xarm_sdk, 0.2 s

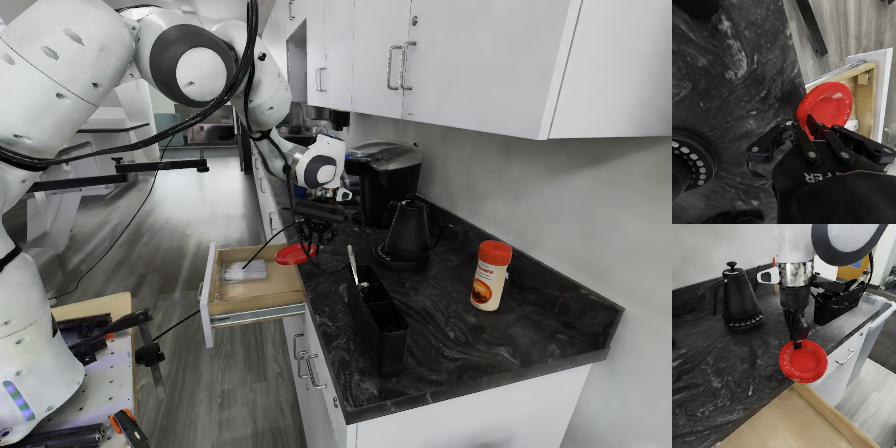R 621 215 270, -11 12 -99, -77 61 16, 22. Camera 202 -582 710, 49 79 -37, 85 -53 2
arm.set_servo_cartesian([621.1, 214.5, 269.8, 170.7, 1.4, -128.7])
arm.set_gripper_position(213)

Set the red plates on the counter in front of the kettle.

arm.set_servo_cartesian([653.6, 193.4, 268.1, 169.8, 0.0, -136.8])
arm.set_gripper_position(1)
